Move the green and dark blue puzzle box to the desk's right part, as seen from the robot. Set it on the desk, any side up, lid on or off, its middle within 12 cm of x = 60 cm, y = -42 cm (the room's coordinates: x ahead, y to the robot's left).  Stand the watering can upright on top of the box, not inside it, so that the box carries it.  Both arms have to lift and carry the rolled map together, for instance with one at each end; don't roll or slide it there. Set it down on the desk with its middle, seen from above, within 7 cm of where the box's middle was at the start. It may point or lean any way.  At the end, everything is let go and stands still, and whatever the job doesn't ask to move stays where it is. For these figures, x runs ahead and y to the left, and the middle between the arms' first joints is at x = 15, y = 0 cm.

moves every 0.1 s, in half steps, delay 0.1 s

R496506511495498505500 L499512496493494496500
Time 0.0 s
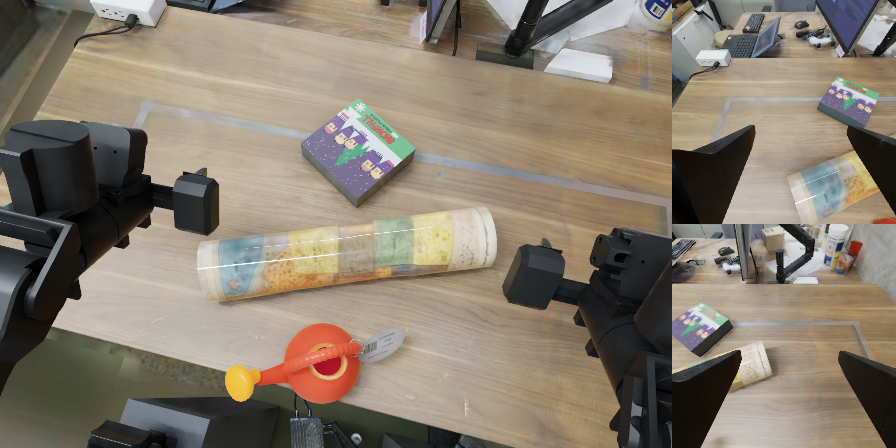C569 R570620289517563576597500478087 L450621315514563577598502480087

R491512523492498508500 L496522493483486490500
R486522538485496514500 L493538487471476482500
R483528547481494517500 L492546483464470478500
R479542557476492522500 L491554481459468475500
R476550561473492525500 L491554481459466473500
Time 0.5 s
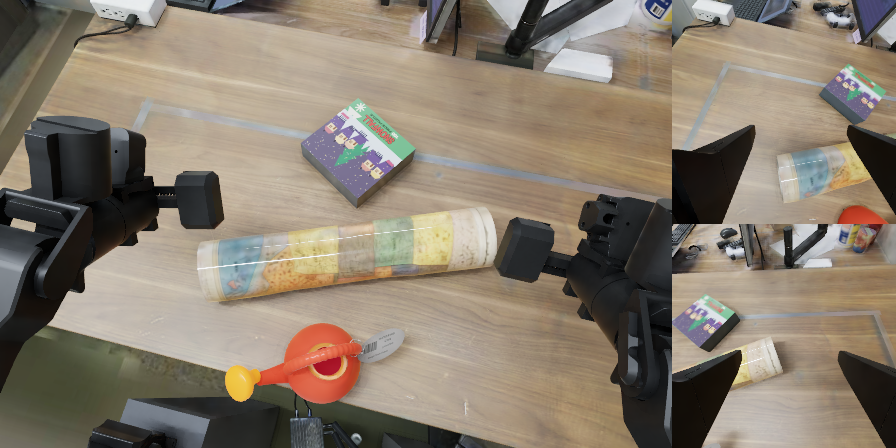C569 R566628301504576565598511481086 L448631311510580559598484506086

R476556561472492527500 L493556481459466473500
R479560558472492527500 L493556481459466473500
R482562552472490527500 L494556483457466473500
R482562545473490525500 L492556483457466473500
R486554536478492522500 L494550485461468476500
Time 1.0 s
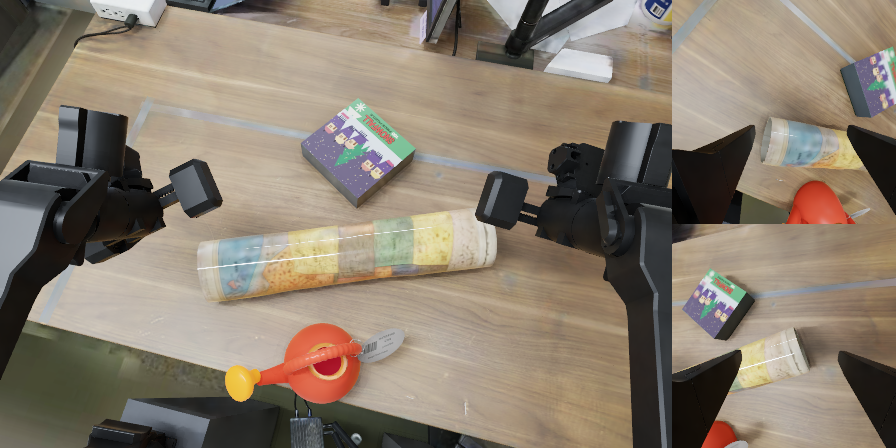C569 R561642313482587545594528483086 L446643308515593533587472540086

R488546528481494517500 L496546484466470477500
R492532518488496511500 L498534490475478483500
R495524514492498508500 L499524494481486488500
R498510507 L500510498490494494500
R499502502
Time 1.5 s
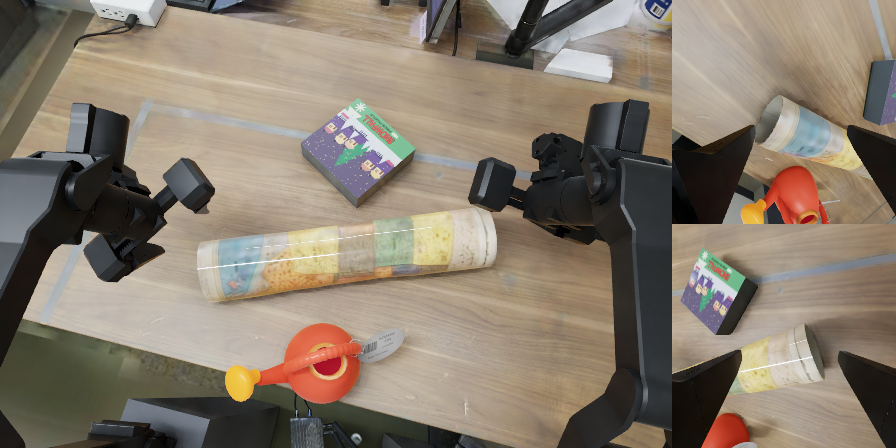C569 R559651317472589535592536482086 L445651306523596516575472560086

hold
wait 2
R499516506 L505518503
R497536513 L505540505
R494558520 L510566508
R491568525 L511578510
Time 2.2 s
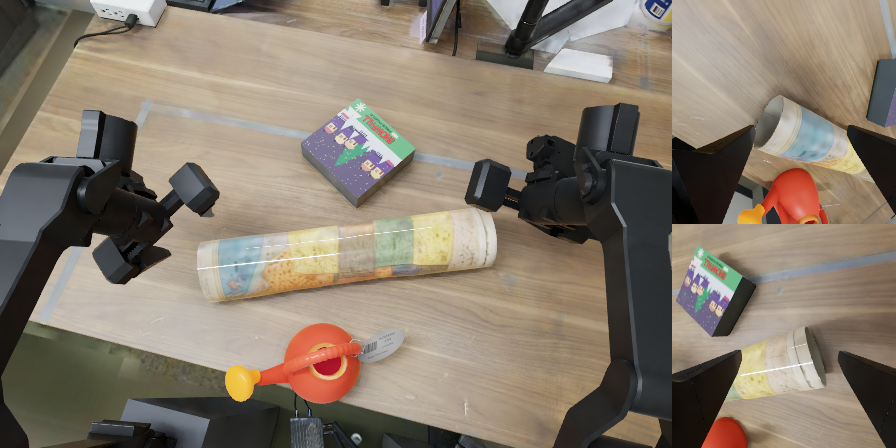C569 R559656319472589536592536482086 L446657307523596517575471559086

R489564523 L514572509
R486554520 L516560508
R478532509 L524536507
R469518501 L530518505
R471504499 L528504504
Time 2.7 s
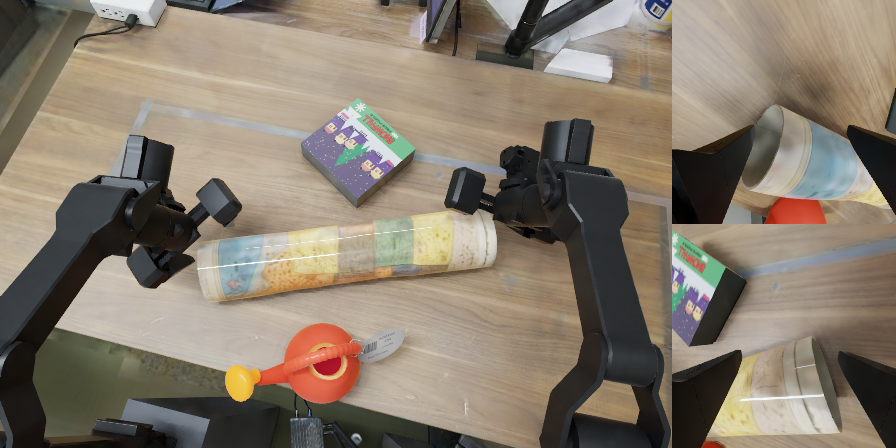C569 R553668323472589535592536482086 L453670309523596517575472559086

R477502497 L523500503
R481500496 L519498504
R481500496 L519500504
R487478497 L513480501
R491458498 L506458501
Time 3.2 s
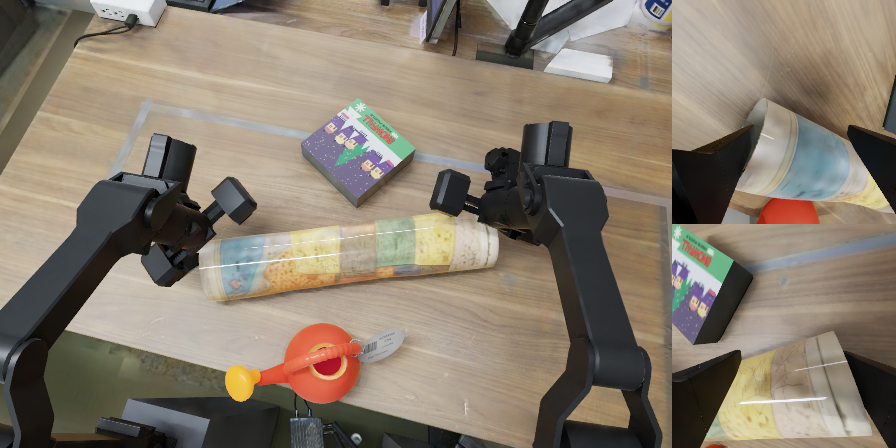C569 R551666323474590536592534481087 L455668309521596517575474560088

R492448500 L506450501
R491454498 L504454499
R492472502 L504474501
R492490500 L504490501
R491500498 L504498501
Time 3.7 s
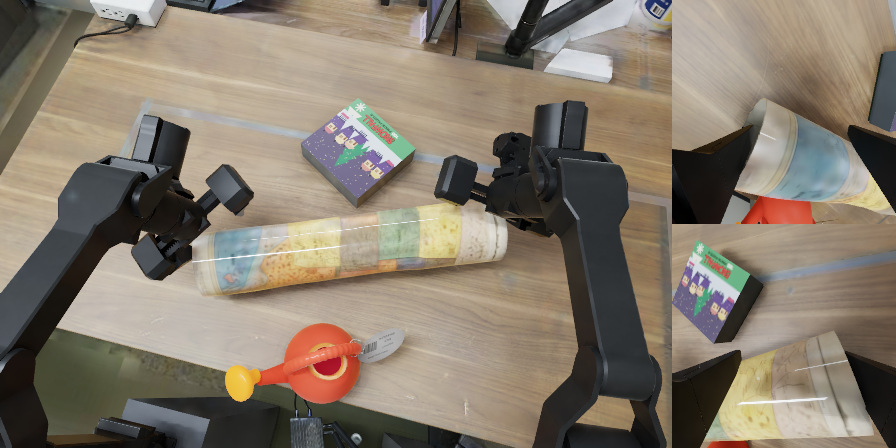C569 R551658323474590536592534481087 L455661309521596517575473560088

R491500498 L504498501
R492498500 L504500501
R492500500 L504500501
R492498500 L504498499
R491500498 L506498499
R492498500 L506500499
R492498500 L504500499
R491500498 L504498501
R491500498 L506498501
R492500500 L506498501
R492498500 L504500499
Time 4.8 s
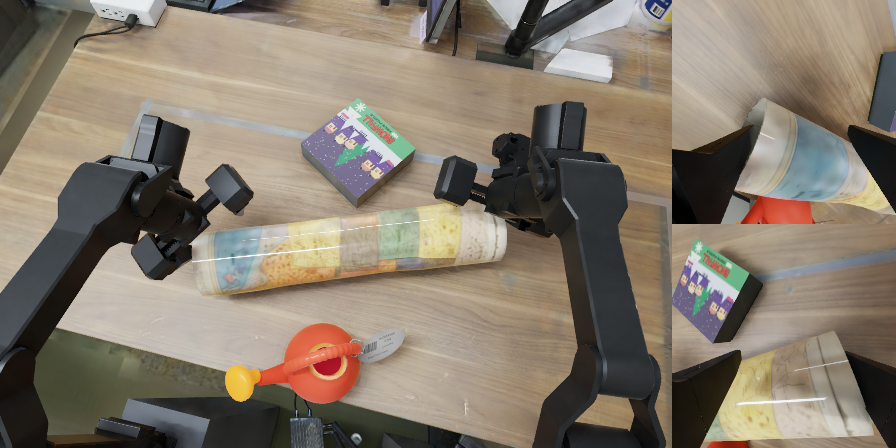C569 R551659323474590536592534481087 L455661309521596517575473560088

R492498500 L504500499
R492498500 L506498501
R494498499 L506498501
R472496494 L487494497
R455494490 L470492493
R428490484 L447490486
R413488482 L434490483
R405490480 L424492481
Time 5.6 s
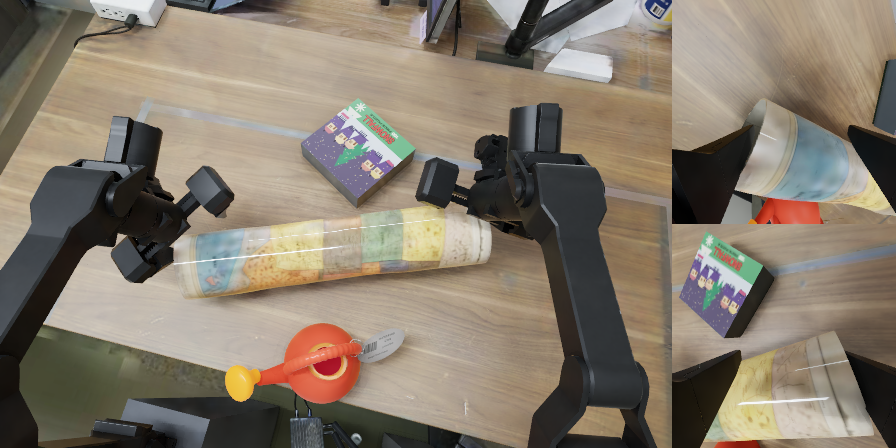C569 R540657321475590536592533481087 L445659307520596517575474561088

R405492480 L421494480
R405498480 L421498480
R404502478 L421502480
R406506477 L423506479
R406508477 L421510480
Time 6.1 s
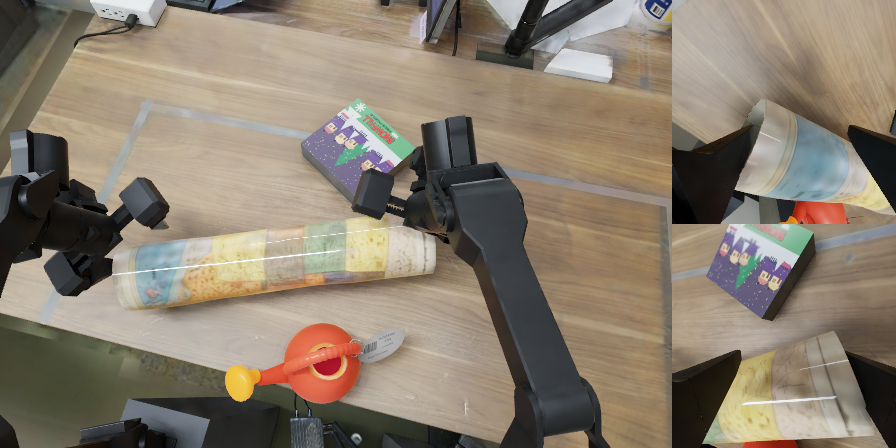C569 R519657316476590536593533481087 L423659302521596517575474560088

R411516480 L428518482
R419522480 L435524485
R437528484 L454532488
R450534487 L467534491
R468528493 L483530496
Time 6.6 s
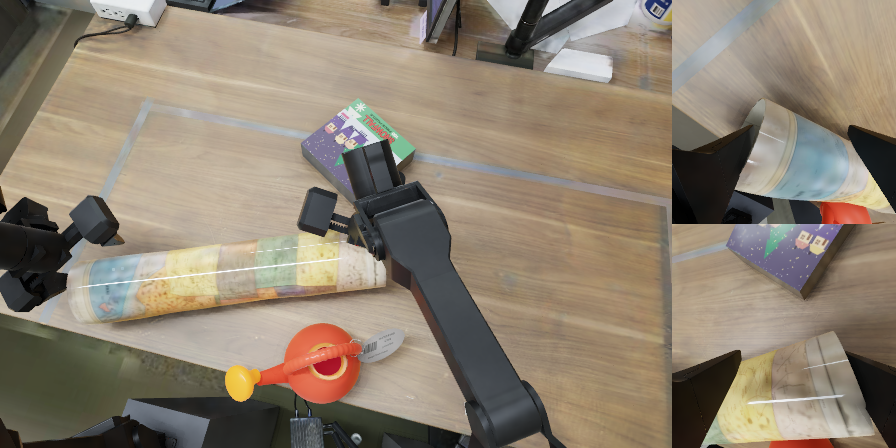C569 R502664312476590536593532481087 L407666299521596517575473560088

R476524493 L494524499
R486520495 L501524498
R487522497 L504524499
R489512496 L506514499
R489502496 L508504500
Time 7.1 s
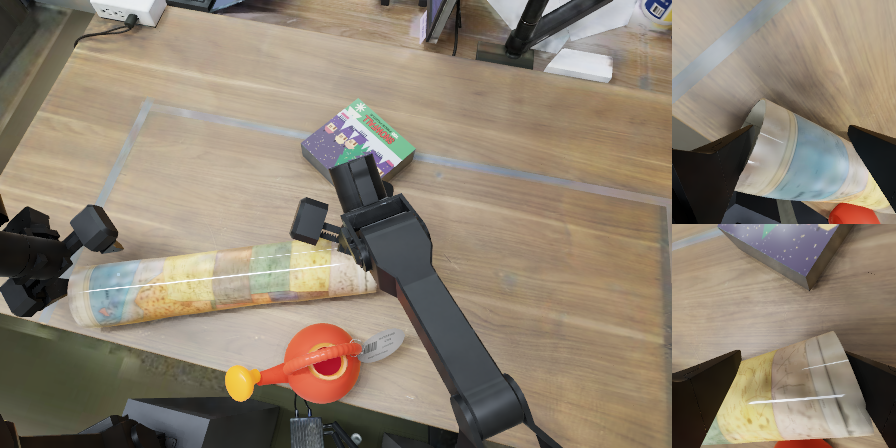C569 R501668312476590536593532481087 L406670298521596517575473560088

R491502496 L506502499
R489500496 L506502499
R489500496 L506502499
R489500496 L506502499
R491502496 L506502499
R491500496 L506502501
R489500496 L506502501
R489500496 L506502499
R489500496 L506502499
R491502496 L506502501
R491500496 L506502501
R490502494 L506502501
R499500496 L497500497
R510500498 L489498496
R516498498 L483498496
R523498501 L477498499
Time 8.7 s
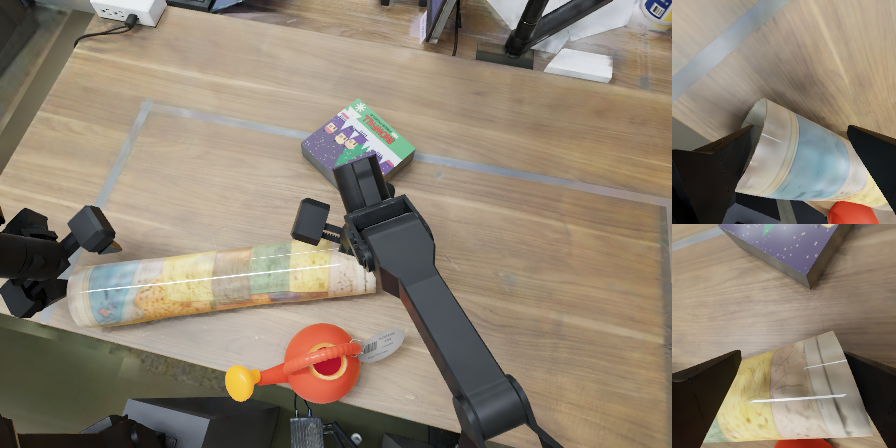C569 R502668311474590535592534482087 L404670298524596517575471560087

R532484496 L468486495
R537470491 L465474490
R533444476 L472444488
R527424467 L484422485
R552434467500508500500 L520426506506506499500
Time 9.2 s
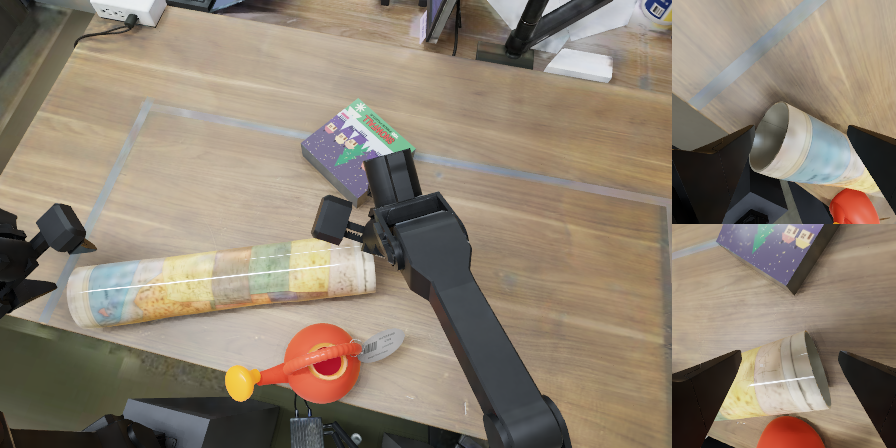C569 R509658308474590535592534482087 L398660296524596517575471560087

R582454472500520500500 L550440527512512499500
R609480482500528500500 L579470553518518498500
R618494488500530500500 L590492567520518497500
R625502489500532500500 L597504571518518498500
R625500489500534500500 L595502572518518500500
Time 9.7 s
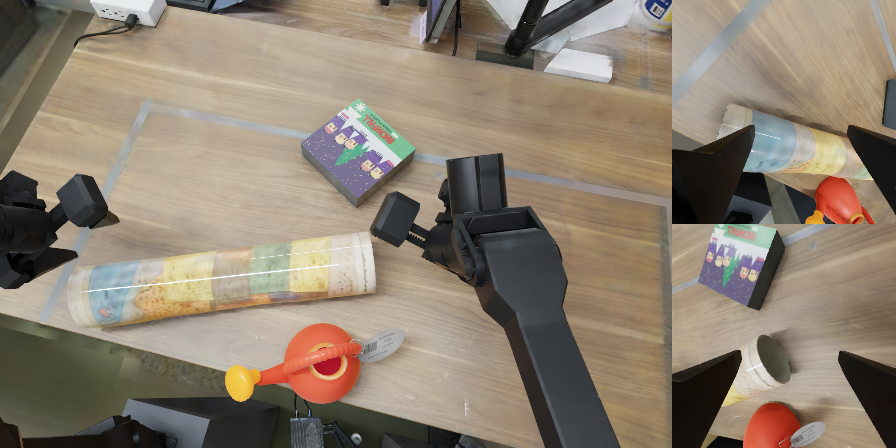C569 R539651303483590541584535459087 L418653309529592527582462543087

R621500490500534500500 L595502570520518499500
R621500490500532500500 L597504569520518497500
R623500489500532500500 L597504569518520498500
R623500489500532500500 L595504570518520498500
R623500489500532500500 L595506572520520497500
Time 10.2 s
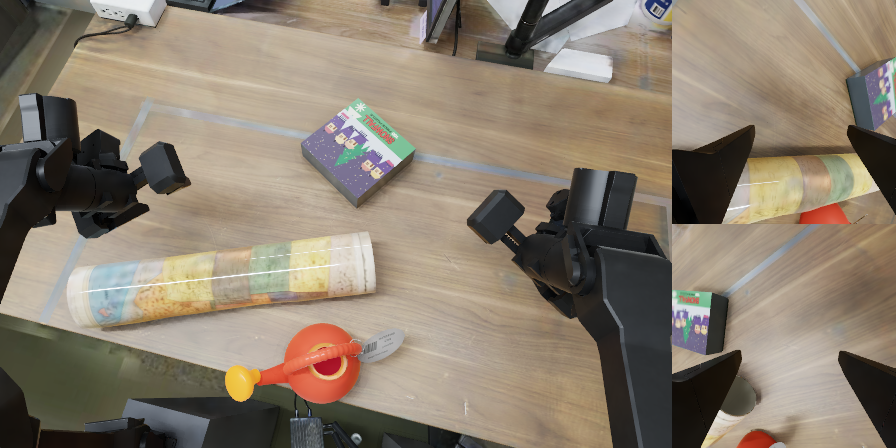C569 R570651301496589544569535437087 L443654326535586537587455521087

R623500489500532500500 L595506572520518497500
R621500490500532500500 L597508571518518498500
R621500490500532500500 L597508571518518498500
R603500492500528500500 L595508570520518499500
R587500494500522500500 L595508570520518499500
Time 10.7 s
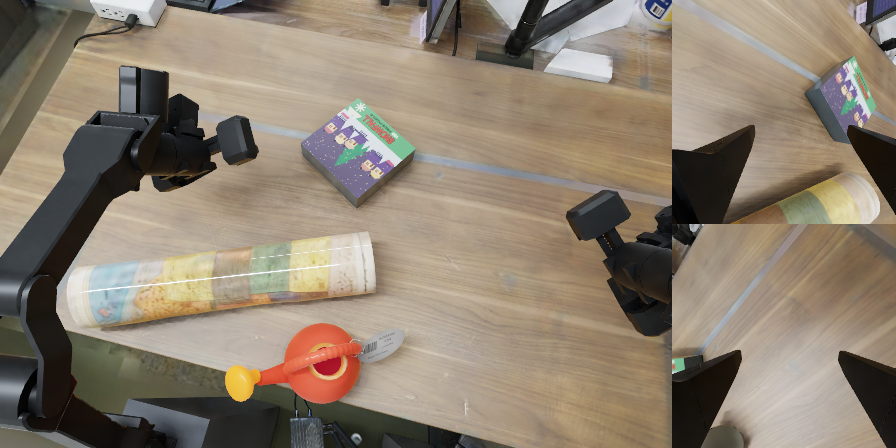C569 R599651298507589544550535421087 L467657344543579544588452499087

R555500497500514500500 L595510570520520497500
R534500496500510500500 L595510572520520497500
R514500499 L595512572518518498500
R504500499 L595512570518518500500
L584510560518516500500
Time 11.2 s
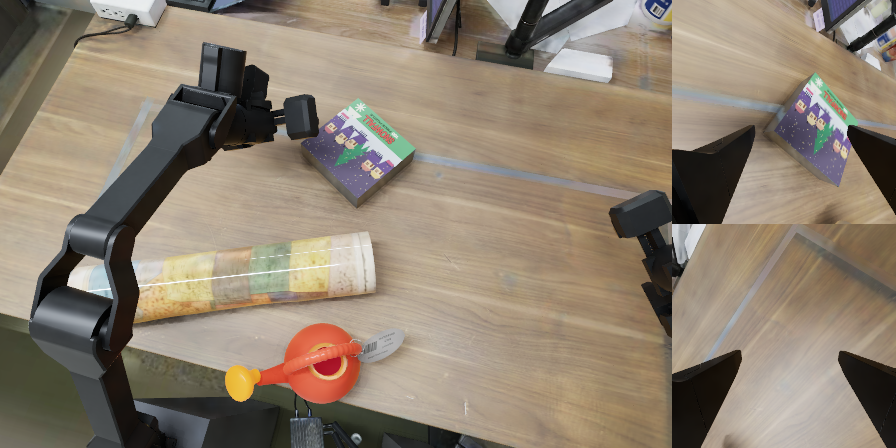C569 R605651298510589544546535418087 L488660359552571548585452479087

L575512554516516498500
L549508540510510500500
L533504525506506501500
L514504509
L505502503
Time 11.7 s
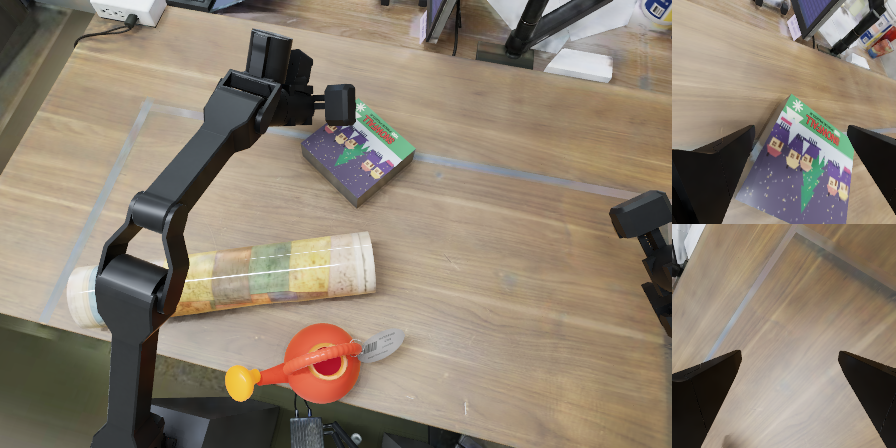C569 R605651298510589544546535418087 L500663368556567549583454468087

hold
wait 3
L508520506500502500500
L517538510
L522554513500504500500
L524556513
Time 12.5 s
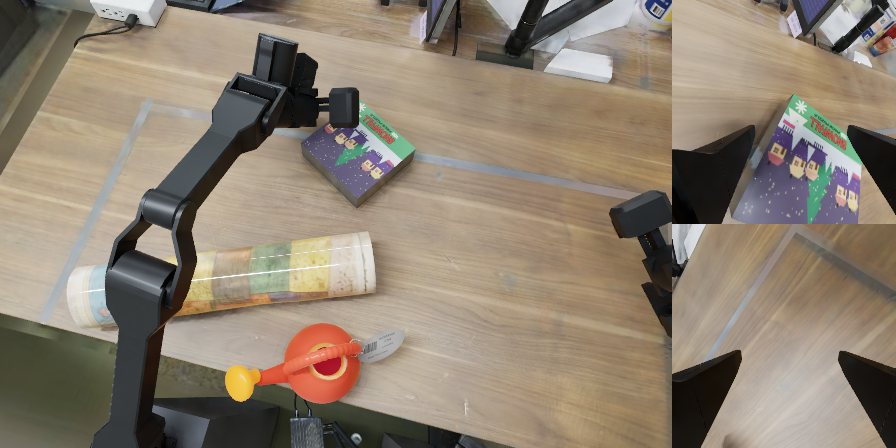C569 R605651298510589544546535418087 L502669369556567548583454467087

L524542505
L522528497
L523512486
L524504480498498500500
L532500470500496500500
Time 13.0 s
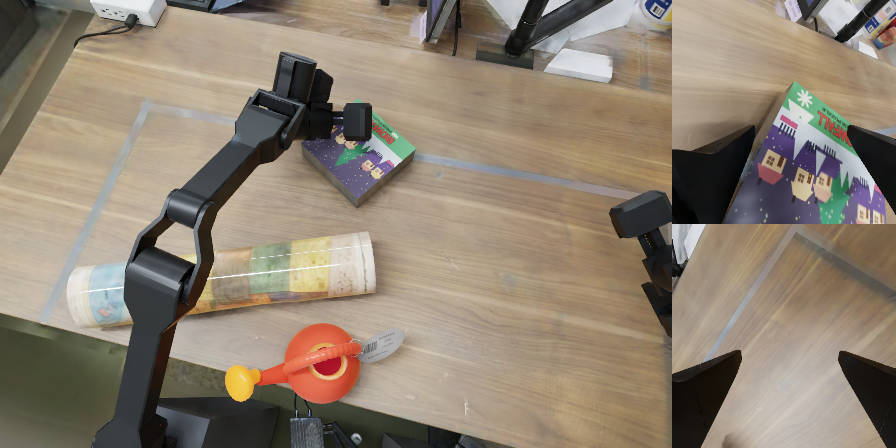C569 R605651298510589544546535418087 L508676368556567548583455467087

L542500461
L551500455500496500500
L551500455500494500500
L553502454500492500500
L555500454500492498500
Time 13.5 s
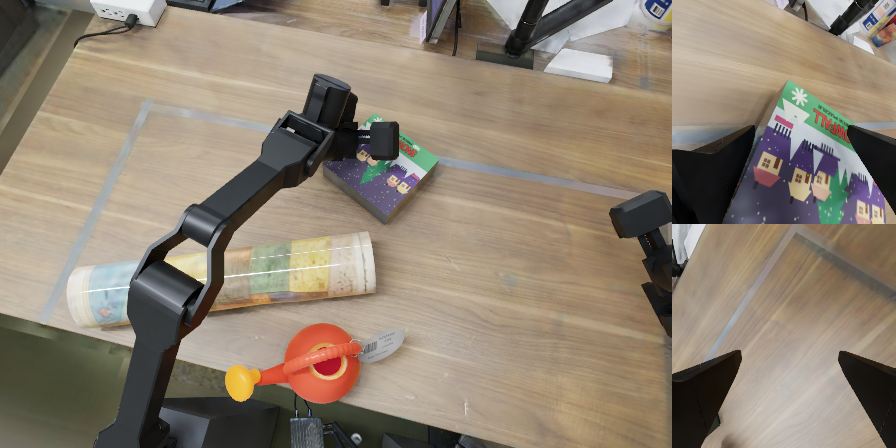C569 R605651298510589544546535418087 L521676357553567552584455471087

L555500454498492499500
L553500456500492500500
L555500456500490500500
L555500456500488500500
L558498457500488500500
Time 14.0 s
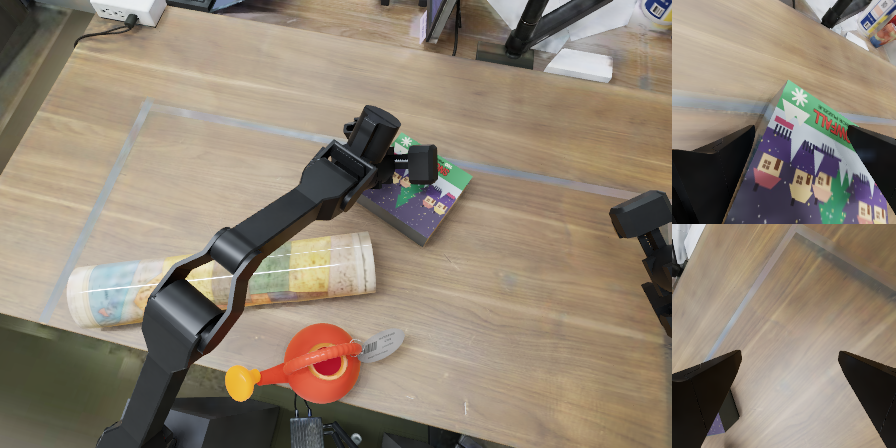C569 R605651298510589544546535418087 L533676347549567556587456477087

L558498459500488500500
L558498459500488500500
L556502460500486500500
L556502460500486500500
L557500462500486500500
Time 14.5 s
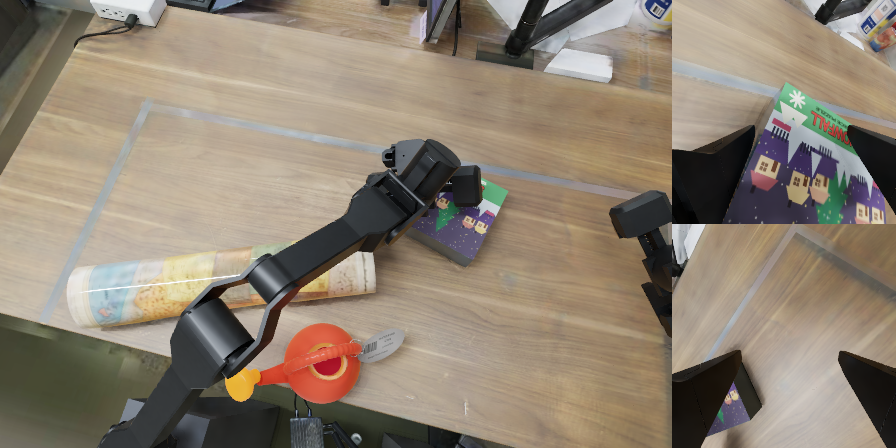C569 R605651298510589544546535418087 L550675336542566562589456487087

L559500461498484500500
L559500461498484499500
L547500466500488498500
L537502473500490500500
L512480481500494500500
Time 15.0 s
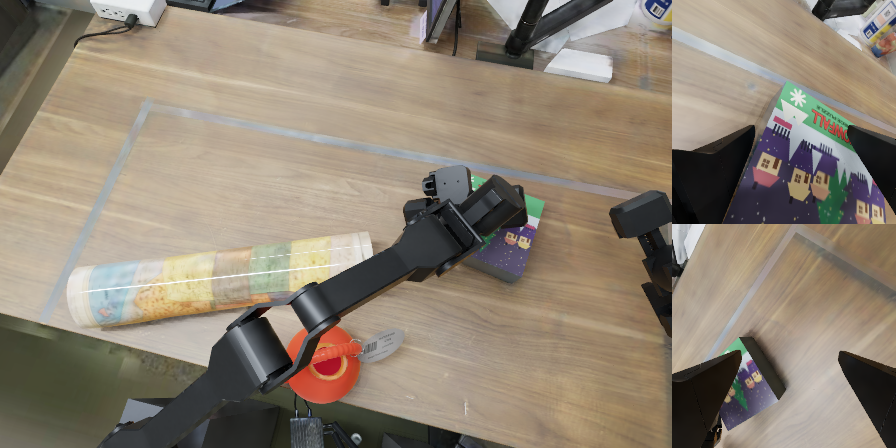C569 R605651298510589544546535418087 L561675328535566566590457496087

L492460483
L476444477
L467432475
R488502509498492492500 L438444472499496502500
R474506519496482484500 L413454471497494503500
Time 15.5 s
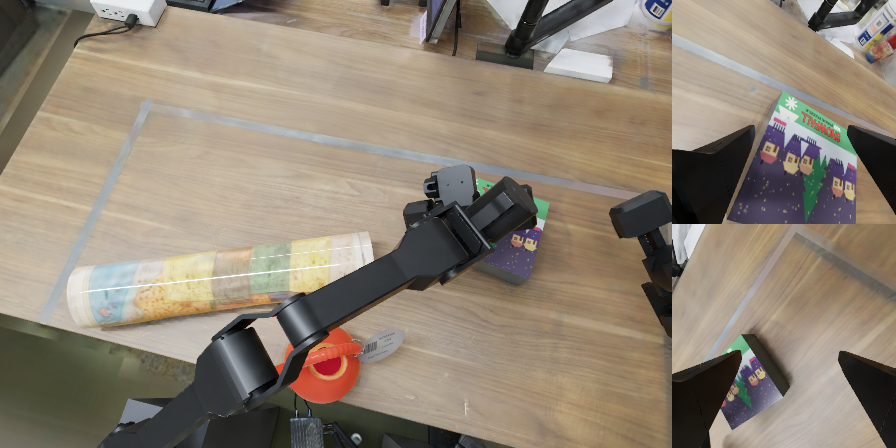C569 R605652298510590543546534418087 L555662323534567566590457497087

R452508532497470472500 L393466472495492503500
R438510542498462466500 L387468476495492503500
R429510548497458462500 L388468471495492503500
R428510550497456460500 L388466471495492503500
R428512550496456458500 L386468472495492503500
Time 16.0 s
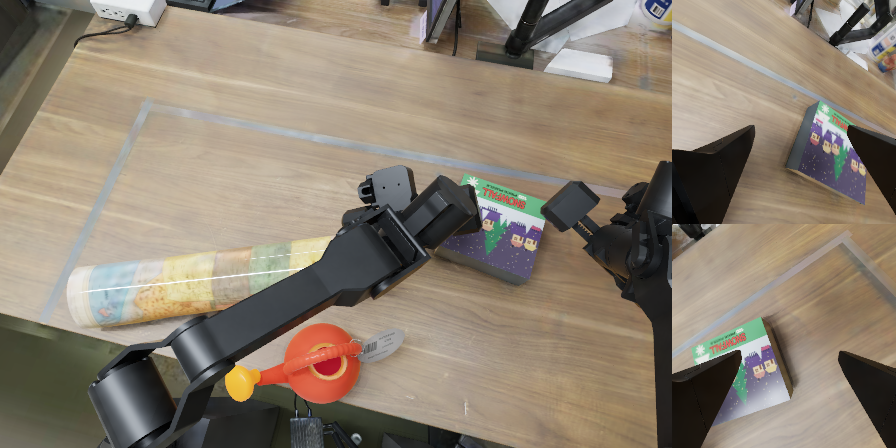C569 R589654308521586546578514439087 L527653317527570566591459506087

R428514550496456458500 L386468472495492503500
R427516548497456460500 L386470472495492505500
R426518551497456460500 L386470470495492503500
R428520550495456460500 L384472470497492503500
R430520550494456458500 L384476470495492503500
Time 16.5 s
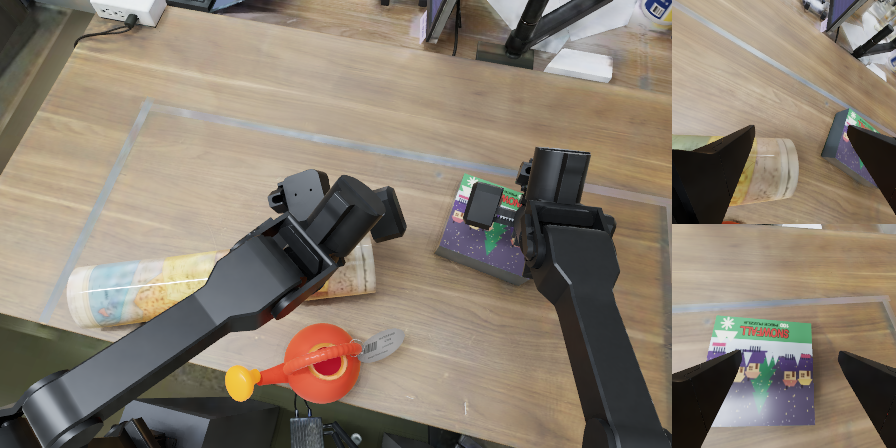C569 R568659322531577555595478478087 L496643309520574565591462515087

R433520545497458462500 L384480470495492503500
R440520541498462466500 L384484470495492503500
R456516529498474474500 L384488470495492503500
R468510522498482482500 L384494470495492505500
R486506510498492492500 L383500468495492505500
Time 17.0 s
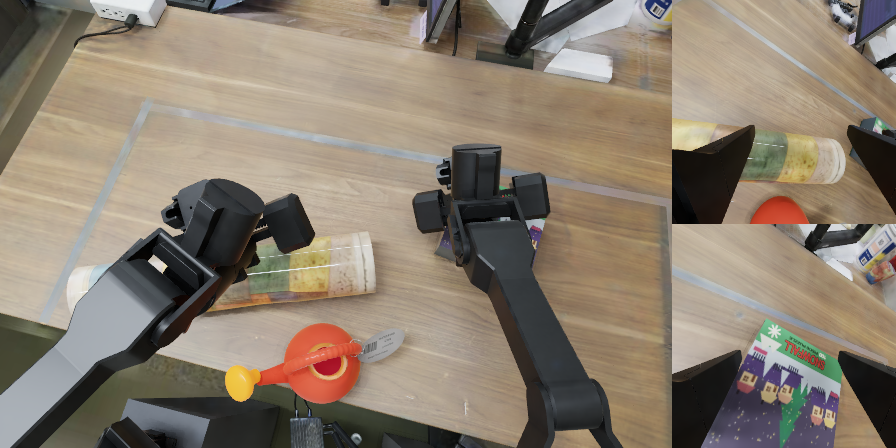C569 R556664329533571562590456503087 L466639302513577563591466523087

R497500505 L381502469495492503500
L384506470495492503500
L384510470495492503500
L384516470495492503500
L386518470495492503500
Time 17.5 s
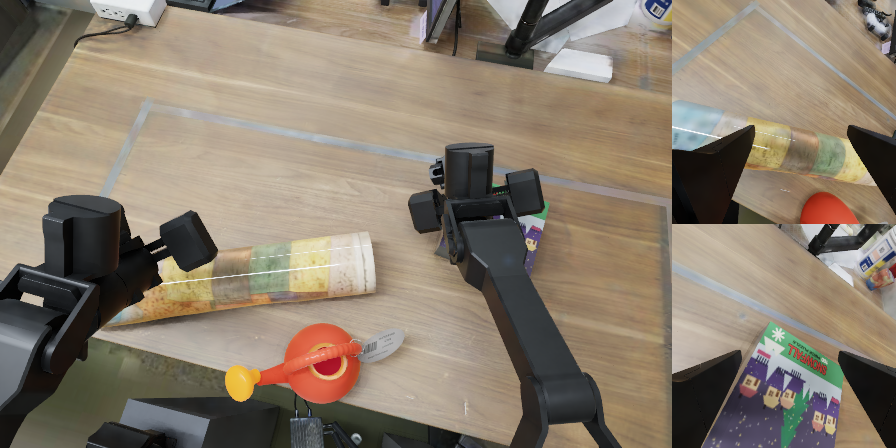C569 R556664330533571562589455503087 L440641296507580560590469531087

L388524469495492503500
L386526470495492503500
L388530469495492503500
L388534471497492503500
L404532476497494503500
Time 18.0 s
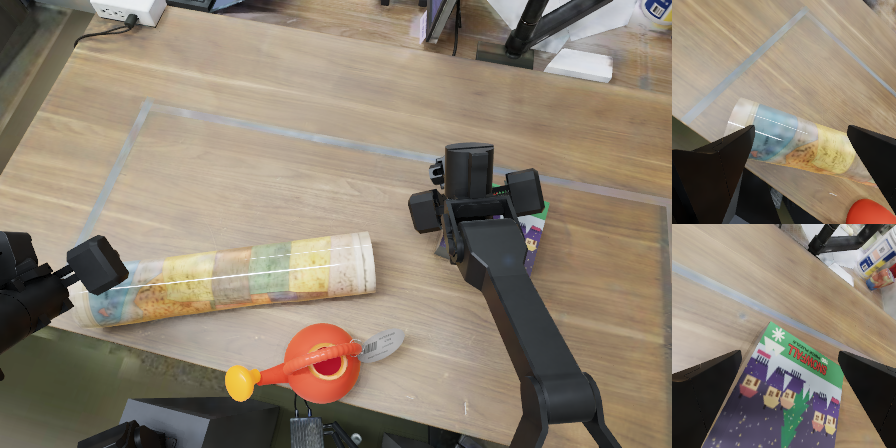C569 R556664330533571562589455503087 L409648288500582557588473539087

L419526478496496501500
L445518486
L465512490498498500500
L487504497
L496500499
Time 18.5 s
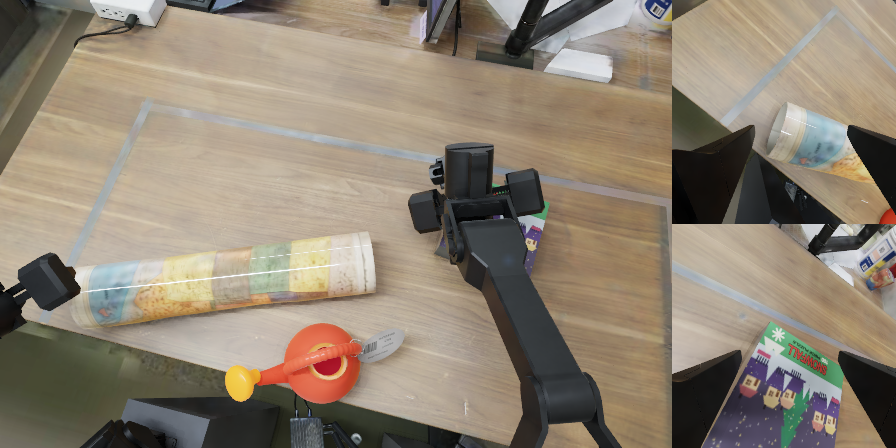C569 R556664330533571562589455503087 L398651285498583555587474542087

hold
hold
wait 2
R498520507
R499540515
R502554518
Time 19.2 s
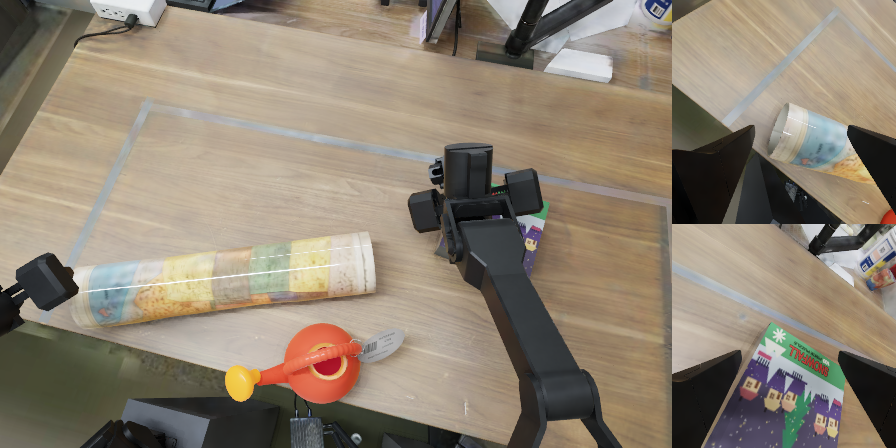C569 R556669331533571562589455503087 L398651285498583555587474541087

R507556519500498500500
R513546513
R520534507
R524516496
R528504489
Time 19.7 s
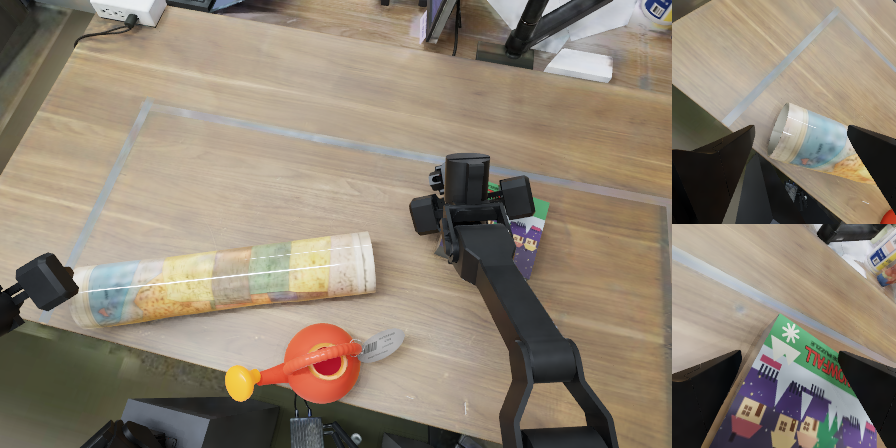C569 R559677333533571562590456504087 L398651285498583555587474541087

R543500482500502500500
R556502474
R563502473500504500500
R565502470
R563500471
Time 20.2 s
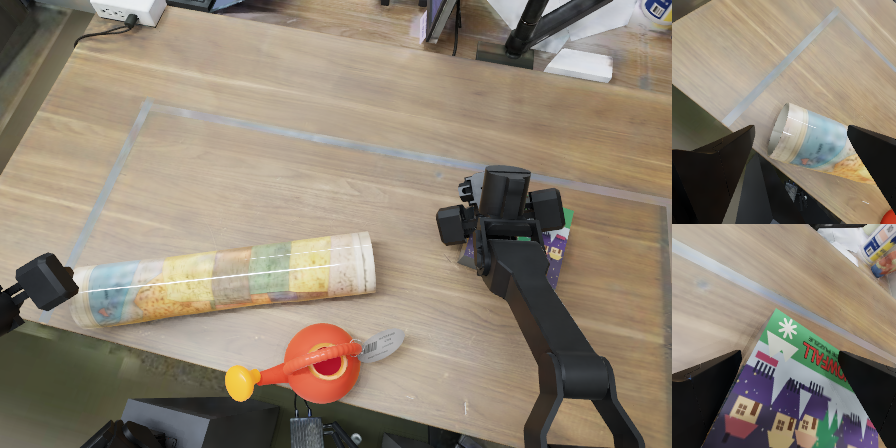C569 R572677327533571562590457501087 L398651285498583555587474541087

R563500473
R565500472
R565500472
R563502471500502500500
R561500473
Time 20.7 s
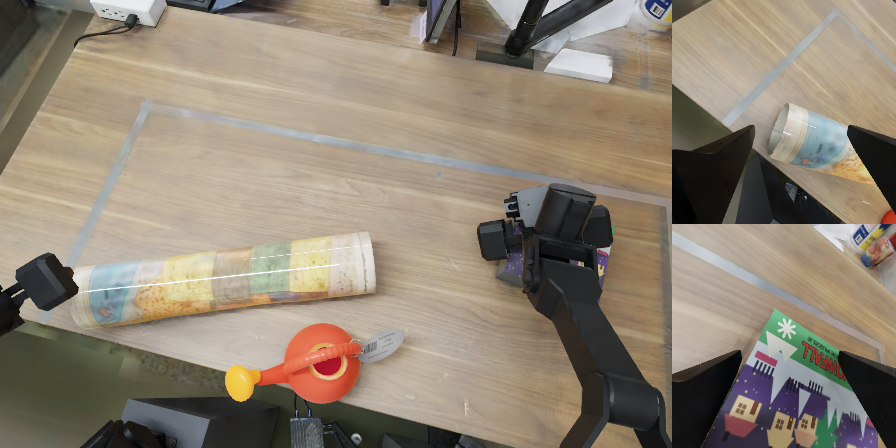C569 R590677320533571562590457501087 L398651285498583555587474542087

R563500471
R563500473
R563502471498502499500
R563502471
R554500475
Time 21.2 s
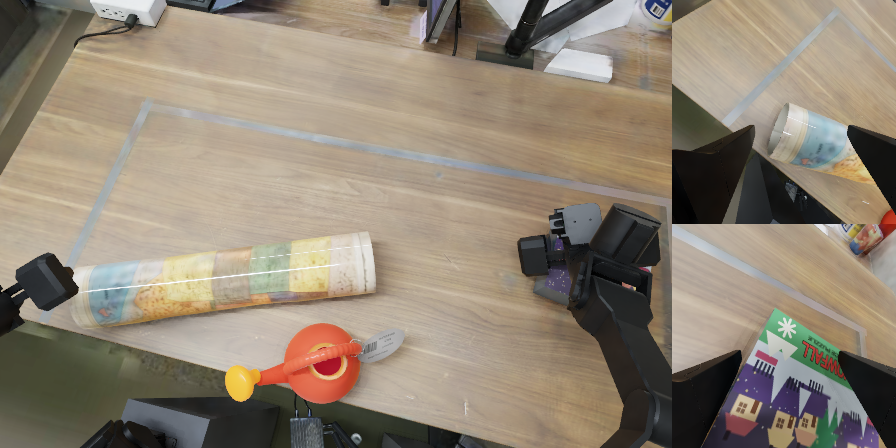C569 R604677314535572561590457500087 L398651285498583555587474542087

R543500482
R515478484503504503500
R494460483506508507500
R480440476506510509500
R477432471507512511500
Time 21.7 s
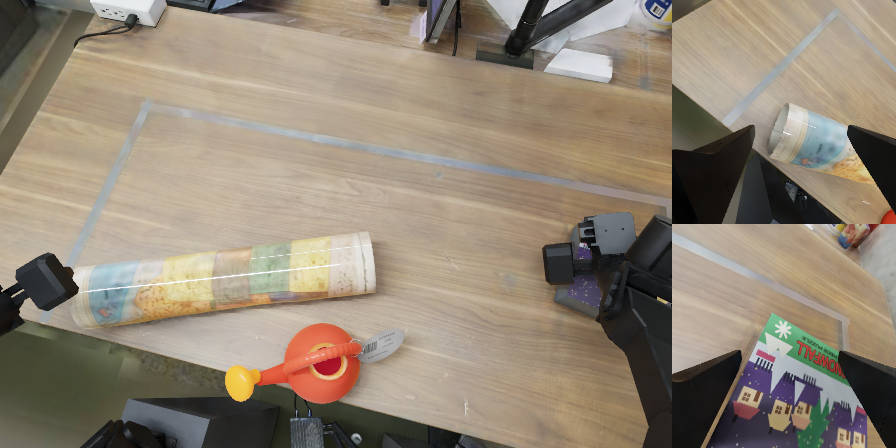C569 R607670309534571561592460495087 L398651285498583555587474542087

R473428465507512513500
R474428461507514513500
R480444468504510509500
R486460475504508507500
R493482487
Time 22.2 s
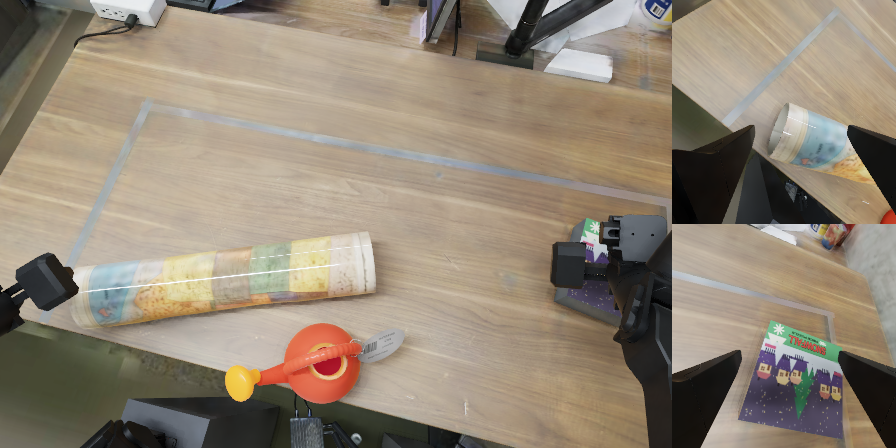C569 R602654301534571561594469483087 L398651285498583555587474542087

R497494495
hold
hold
R482498492498490499500
R462492488497480497500
R433486477495464495500
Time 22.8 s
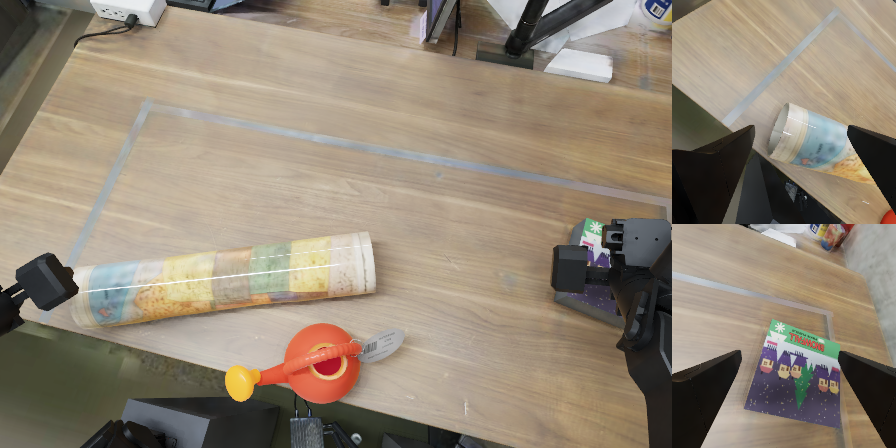C569 R597652299530571563594468492087 L398651285498583555587474542087

R415480471494454493500
R399478464492446492500
R392478462492442492500
R387480459492440492500
R389482459492440492500
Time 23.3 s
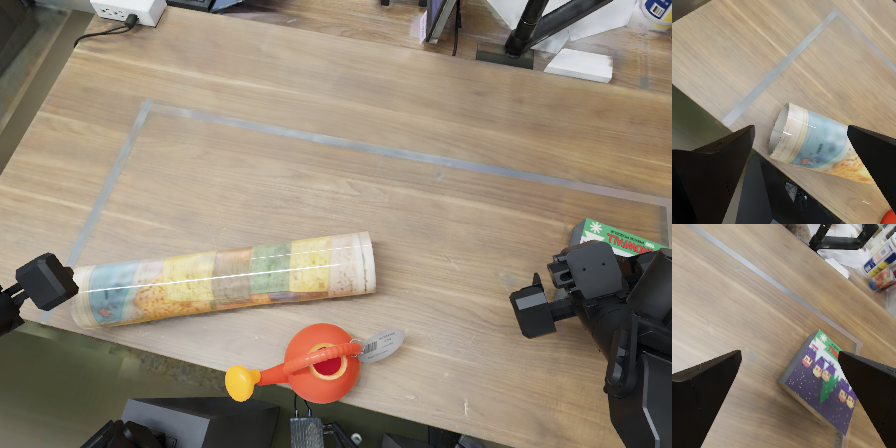C569 R571647289502575567585463538087 L398651285498583555587474542087

R387482459492442492500
R389482459492442494500
R389482459492440494500
R389484459492440492500
R387486459492440492490
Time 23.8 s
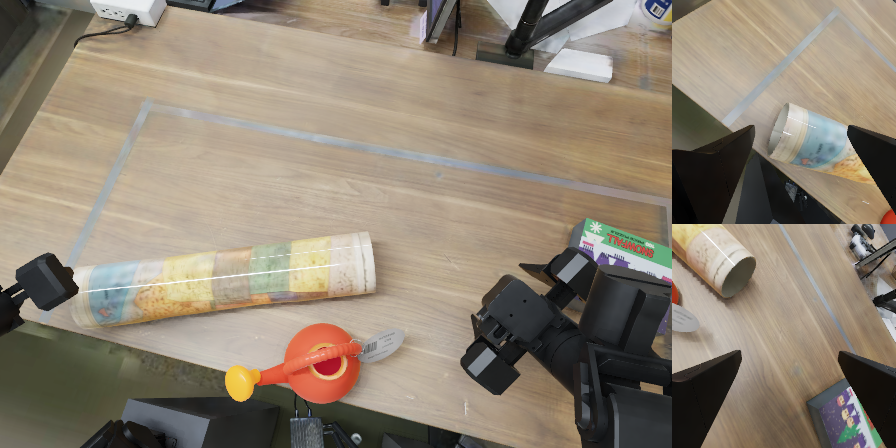C569 R546643279477579556556463574087 L398651285498583555587474542087

R389486459492442492490
R389488459494442491494
R389492457492440492500
R391494456492440492494
R391492456492442492500
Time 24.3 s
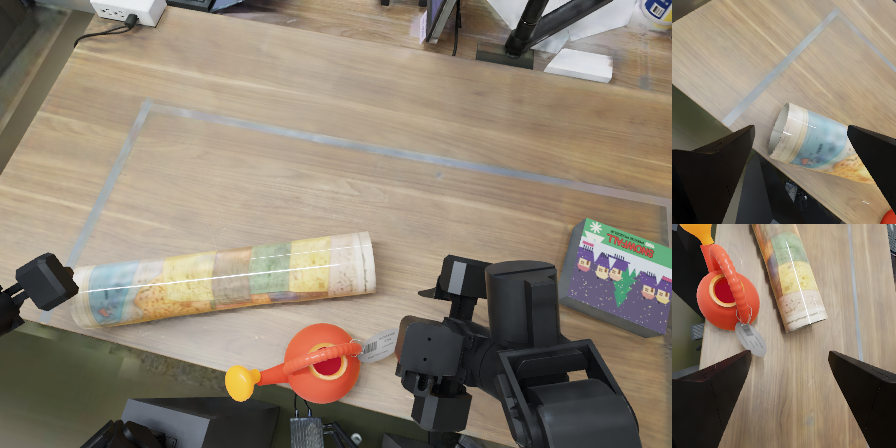C569 R515640267458585531504468595066 L398651285498583555587474542087

R405494463492450494495
R418496468493456496500
R443498479495470497500
R464498486497480497500
R485498495500492498500
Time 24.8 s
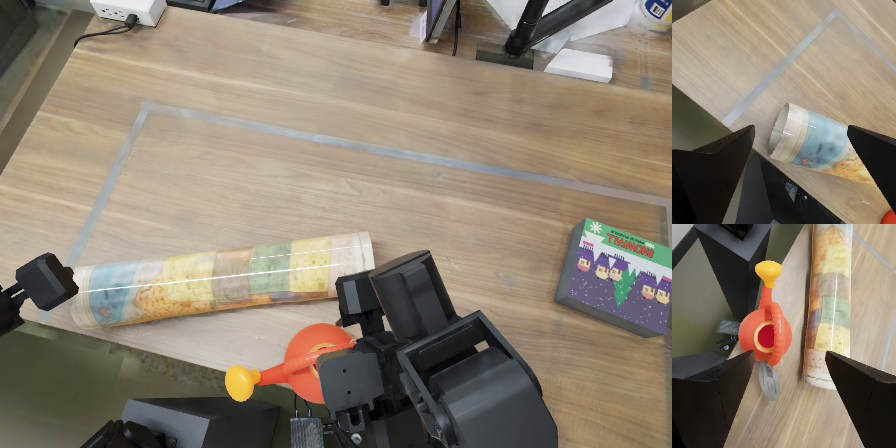C569 R500639261454588514476472593062 L398651285498583555587474542087

R494498499
hold
hold
hold
R492520502500498500500
R484540502
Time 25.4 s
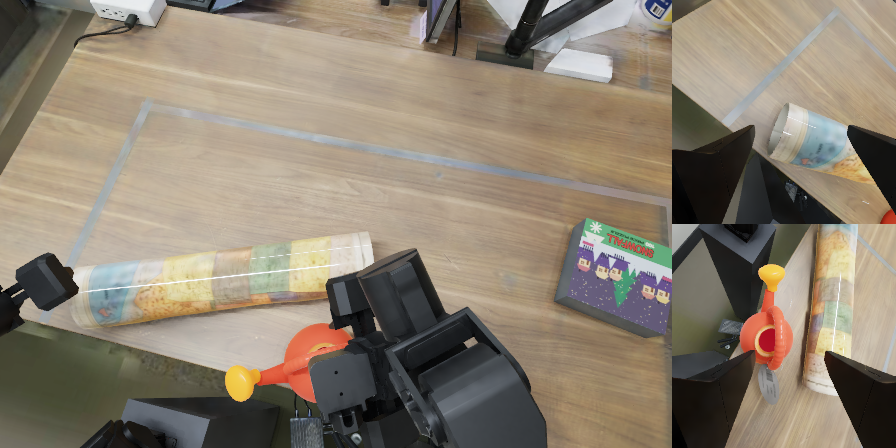C569 R499640261454588514474472592062 L398651285498583555587474542087

R478556503500496500500
R476560504500494500500
R478554503500496500491
R480542503500498500491
R482534504500500500491
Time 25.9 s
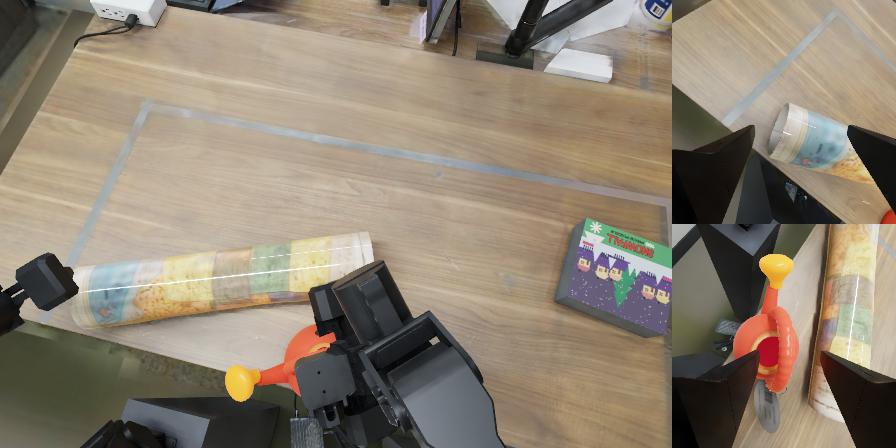C569 R494654261454588513471472592049 L398651285498583555587474542087

R482532504500500500495
R490518502500500500460
R496504501500500500460
R502500501500502500467
R500500500500500500486
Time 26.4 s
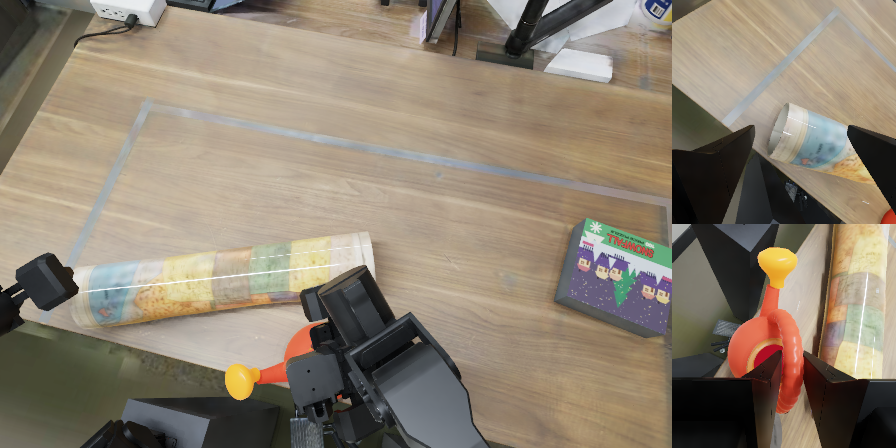C569 R492658262454588513471472592013 L398651285498583555587474541087

R500500500500500500488
R500498500500500500488
R500500500500500500488
R500486500
R500470500
R500456500
R500450500
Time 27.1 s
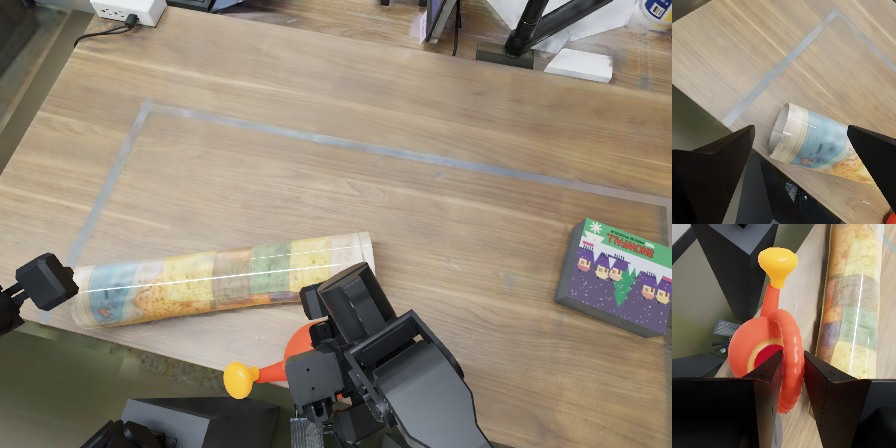C569 R492653262454588512471472592013 L398651285498583555587474541087

R500458500
R500468500
R500484500
R500494500
hold
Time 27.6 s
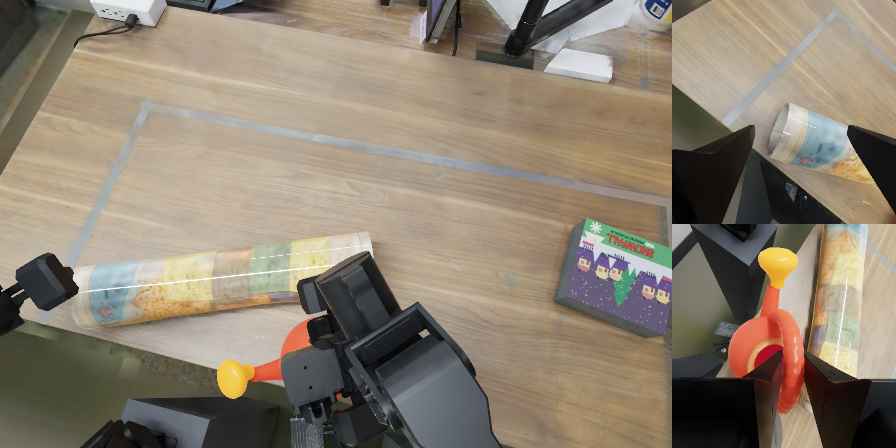C569 R492646262454588513471472592013 L398651285498583555587474541087

hold
R518492506500508500490
R538484512500518500490
R566472519500530500490
R586464523500538502490
R601464527500546502490
